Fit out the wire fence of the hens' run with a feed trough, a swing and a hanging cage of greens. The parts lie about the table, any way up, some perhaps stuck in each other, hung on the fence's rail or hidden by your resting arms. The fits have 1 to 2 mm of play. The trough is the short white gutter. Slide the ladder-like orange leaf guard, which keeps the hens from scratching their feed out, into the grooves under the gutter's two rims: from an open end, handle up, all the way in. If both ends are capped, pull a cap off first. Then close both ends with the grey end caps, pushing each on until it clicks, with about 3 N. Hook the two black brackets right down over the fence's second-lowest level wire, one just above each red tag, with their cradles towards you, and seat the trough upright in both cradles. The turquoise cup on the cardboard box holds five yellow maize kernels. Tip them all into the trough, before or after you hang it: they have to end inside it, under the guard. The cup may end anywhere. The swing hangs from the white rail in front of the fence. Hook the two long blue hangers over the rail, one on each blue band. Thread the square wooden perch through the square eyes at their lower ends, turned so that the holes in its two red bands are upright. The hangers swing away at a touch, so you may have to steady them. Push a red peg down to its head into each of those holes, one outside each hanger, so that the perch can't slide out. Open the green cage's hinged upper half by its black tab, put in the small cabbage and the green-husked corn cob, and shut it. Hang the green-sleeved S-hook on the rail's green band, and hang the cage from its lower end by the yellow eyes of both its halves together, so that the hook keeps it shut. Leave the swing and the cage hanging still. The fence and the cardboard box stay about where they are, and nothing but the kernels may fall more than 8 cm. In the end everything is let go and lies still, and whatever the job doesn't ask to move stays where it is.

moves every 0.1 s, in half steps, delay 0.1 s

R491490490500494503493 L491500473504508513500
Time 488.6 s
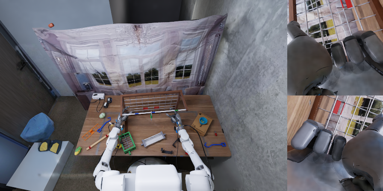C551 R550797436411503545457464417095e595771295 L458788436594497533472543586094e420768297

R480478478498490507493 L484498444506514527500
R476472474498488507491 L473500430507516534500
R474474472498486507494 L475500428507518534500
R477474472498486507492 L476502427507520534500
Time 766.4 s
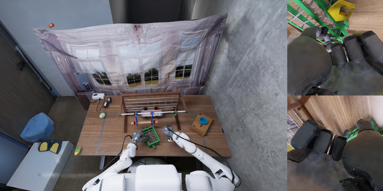C551 R539798377524597511542499409028e621752288 L497813381551586508462514591008e410767272

L517502506
L514500506
L510498505
L504498504
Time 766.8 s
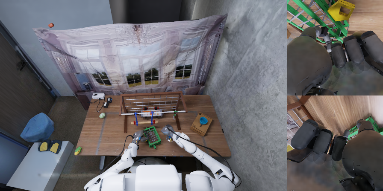C551 R539798377524597511542499409028e621752288 L500813382551586508462514591008e412768273

L501498504
L501496504
L503494503
L503496503
L501496501
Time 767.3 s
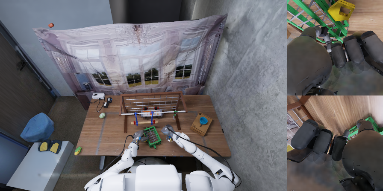C551 R539798377524597511542499409028e621752288 L500813382551586508461514591008e412768273

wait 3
L501506501
L501512501
L500518500
L499518499
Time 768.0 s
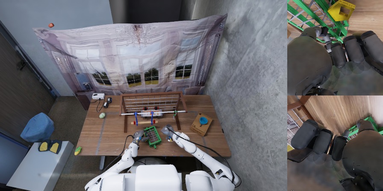C551 R539798377524597511542499409028e621752288 L500814383551585509462513591008e412769273

L499520499
L499522496
L499516496
L500510494
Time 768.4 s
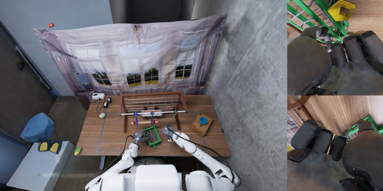C551 R539798377524597511542499409028e621752288 L500817383551585509462513591008e413769273

L500504497
L500504497499498501519
L500504497499498501519
L501502499500500500512
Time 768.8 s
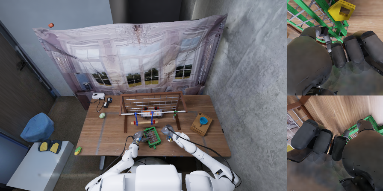C551 R539798377524597511542499409028e621752288 L500818383551586509461513591015e413769273

hold
hold
L497502500
hold
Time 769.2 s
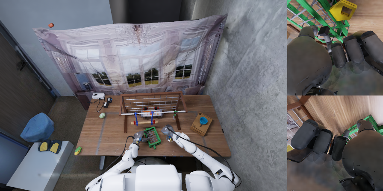C551 R539798377524597511542499409028e621752288 L500817382551585509461513591022e413769273

hold
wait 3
R481502503 L487480498
R464504506 L473458495
R452506504501502501500 L463446496500502500500
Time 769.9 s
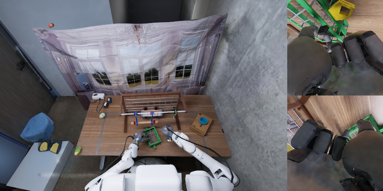C551 R538798377525596511542499409028e620753289 L499815382551586509461513591022e411768272

R452506504 L461446493501506501500
R450508502 L448456491504520502500
R452508507 L440464488506532503500
R452508507499502501500 L424480491508534509500
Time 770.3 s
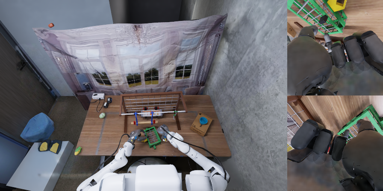C551 R529799378524596511541500409028e613760294 L492806379553585504471513595022e402759270

R453506505e468516533 L428490493508536509500
R452506504e470510533 L434498490505536506500
R452506507500502500500 L435502492505536506500
R450506505 L438504492507534507500
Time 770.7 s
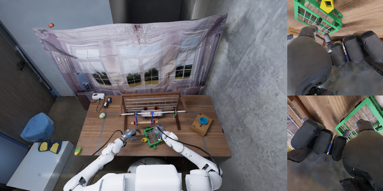C551 R520800380524596510539500408028e606763299 L481803376550586495498507600022e390744271

R452508504 L441504495507534507500
R456508505 L444500495505536506500
R454508507500502500500 L443498498505536506500
R456506505e469504526 L448494499507532505500e510516537
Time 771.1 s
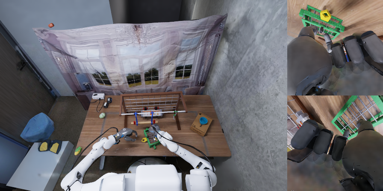C551 R511802381525596510538500408028e598767303 L471804372544588485524504597022e388739276

R460506501e476500525 L457492504506526503500e511520536
R470504503 L467492506506520500500
R483502502 L481492509503510500500
R487502501 L486494505501510501505
